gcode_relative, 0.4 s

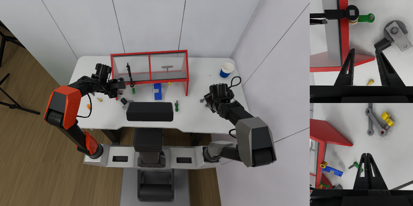R 250 -294 126, 62 2 -79, -67 -52 -54, 0. L 311 195 122, 42 -44 -80, -90 -12 -41, 37. Camera -194 -37 892, 48 3 -87, 4 -100 -2

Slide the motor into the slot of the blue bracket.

T2 G91 G1 X-9.2 Y9.1 Z-10.8 A7.6 B-0.1 C-13.4 S38.0
